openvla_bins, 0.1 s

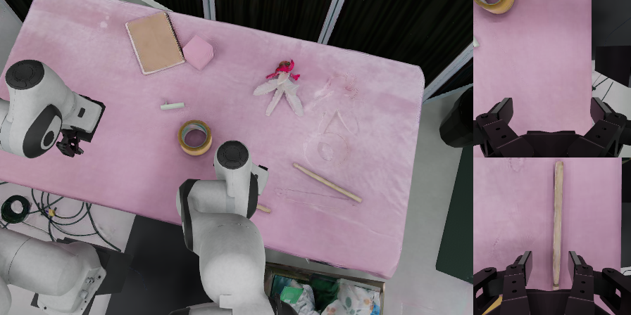R -8 82 1261, 0 27 96, -37 90 -25, 40. L -382 -58 1111, 1 29 96, -30 91 -27, 85. Camera 1355, 0 -27 -96

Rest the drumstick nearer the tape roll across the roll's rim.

129 130 127 128 128 128 121 128 128 128 128 128 128 255
